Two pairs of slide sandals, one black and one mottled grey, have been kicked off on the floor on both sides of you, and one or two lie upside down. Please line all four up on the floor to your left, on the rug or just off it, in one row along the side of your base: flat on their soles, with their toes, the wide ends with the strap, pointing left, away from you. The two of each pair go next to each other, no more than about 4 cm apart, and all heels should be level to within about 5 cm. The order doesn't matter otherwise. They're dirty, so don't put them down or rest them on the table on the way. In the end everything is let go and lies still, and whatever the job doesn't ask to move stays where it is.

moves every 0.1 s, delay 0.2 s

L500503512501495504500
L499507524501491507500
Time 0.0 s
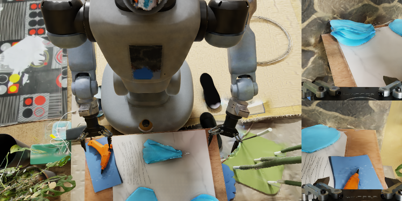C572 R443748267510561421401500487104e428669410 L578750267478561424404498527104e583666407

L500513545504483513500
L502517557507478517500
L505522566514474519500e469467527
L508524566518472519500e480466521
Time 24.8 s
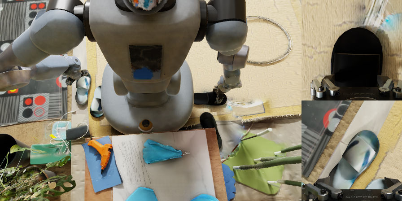C572 R388823384483597517589508546103e376672332 L612857368495600498506498400096e585694366

R483543508498530507500 L498462496499505501500
R486542506498523505500 L497454491499508500500
R489534503499512503500 L493469466497521501500
R489527503500503502500 L489488451497532502500
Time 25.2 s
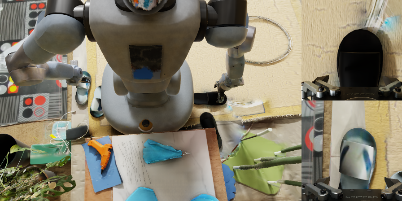C572 R385841387484596521599516502103e385682340 L613844368496600500500500400103e591686379

R492515502 L488497437497537503500
R495504502 L488498433497537502500
R496499504 L489497433497537501500e513506470
R499499504 L486496433498537501500e511507468
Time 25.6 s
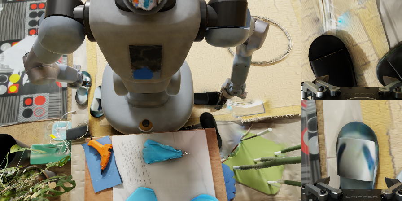C572 R382848387483596521598517500103e392688344 L610841348494600500453497412103e600681377

R499499504 L487495434498536500500
R500499503 L489495434497537500500
R500499503 L489503449498531500500
L492511462499524499500
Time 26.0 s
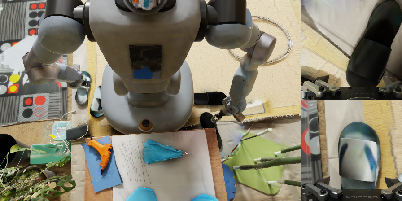C572 R382847387483596522598518500103e392688344 L607839326494600502418496443103e604683365

L495520484500512500500
L496524495500504500500
L501516502
L500506501
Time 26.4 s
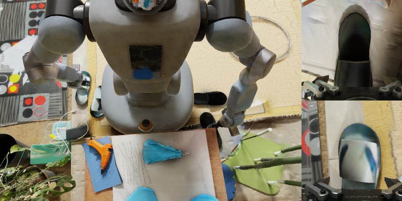C572 R382847388483596522598518500103e392688344 L604845314495600502405496468103e603688352

hold
L498500499
L498500499
L498500499
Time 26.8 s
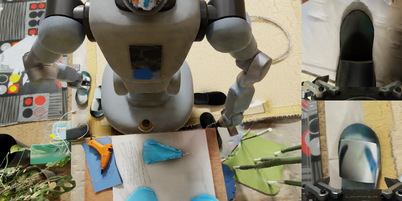C572 R382847388483596522598517500103e392688344 L604847314496600502405497468103e600689350

hold
hold
R499508502499500500500 L499510500
R498515503498500499500 L499518500501500501500
R496516504 L499519499
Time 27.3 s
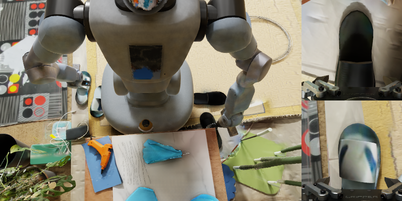C572 R382848388483596522599517500103e393689345 L604847314495600502405496468103e600690350

R491512501 L504514497
R492510500499499501500 L504511499
R495508500 L503509501
R495507501 L502508500
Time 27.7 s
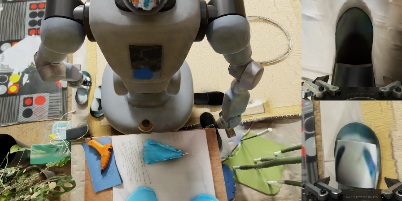C572 R382854389485597520599515500103e401694349 L603854313494600503405495468103e593695342

R495506501499500500500 L502508499
R496506500 L502508499
R494505501 L503507499
R496504499499500501460 L503504500501499500460
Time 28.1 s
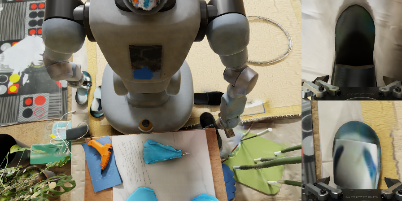C572 R382856390486597519599515500103e407696352 L603857313494600503405495468103e588697338

R496502499499500501460 L503501500501499500460
R496500499499500501460 L503500499500500500460
R497500498499500501460 L499500498500500500460
R499500499500500501460 L500500498500500500460
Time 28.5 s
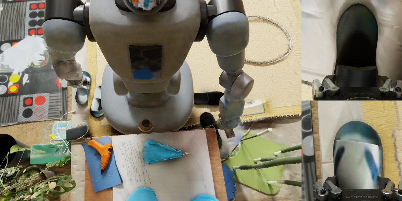C572 R381857391485597519599515500073e412698355 L604859314494600503406495467073e585699333

R499500499500500501460 L500500498500500500460
R499500499500500500460 L500500498500500500460
R499500499
R499500498
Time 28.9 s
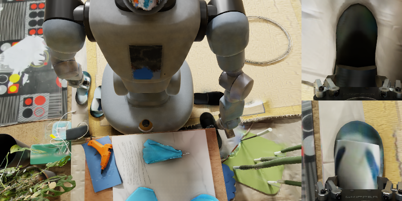C572 R381857391485597519599515500073e412698355 L603859314493600504406495467073e584699333

R499501499
R499501499
R498500498
hold
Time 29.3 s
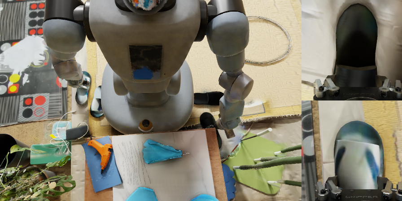C572 R381858391485597519599515500073e412698355 L603859314494600504406495467073e584699333

hold
hold
hold
R500500494 L500488498
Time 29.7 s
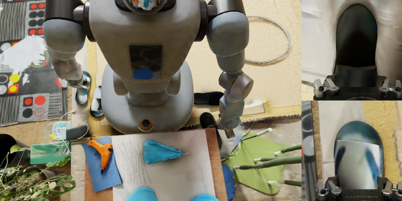C572 R381857391485597519599515500073e411698354 L603859314494600504406495467073e588697336

R500499489 L500477498
R502499480 L500458503499504501490
R504500473 L495447506499507502490
R507501473 L496447525499521503490
R507501475 L499454542500533503490
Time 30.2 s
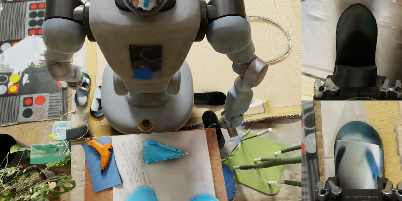C572 R381857385484597519599516500073e407697350 L606844315495600504404497471072e602687349

R504502480 L501470565501538501490
R503503484 L500483573501538501490
R501502492 L497493578503538501490
R501501493 L502496578503538500490
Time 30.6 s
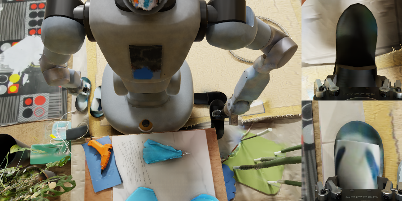C572 R383857378485597519599515500073e404696346 L608831335496600505402496522072e617671359

R501501493499500500524 L503499575502538500490
R501501493499500500524 L504500577503538500490
R501501494499500500521 L504501576503539500490
R501501496499500500507 L504501574503539500490
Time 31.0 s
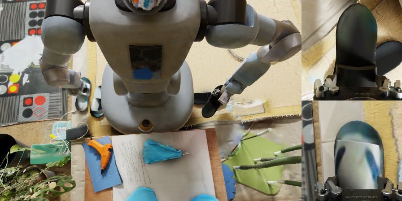C572 R383857378485597519599516500089e404696345 L608831363500600507429495570072e620666362

R500503498498499498500 L498501571503539501490
R500505499497499495500 L494501567503539501490e488509515
R497503502497500496500 L492513550502530501490e480519515
R494501503498500497500 L493524536501521501490
